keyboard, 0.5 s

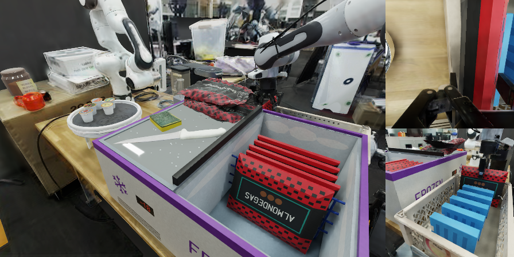R 368 395 851, 13 98 -12, 76 -17 -62, 54. Camera 553, -1 50 87, 100 1 0

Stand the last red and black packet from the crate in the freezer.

> x54
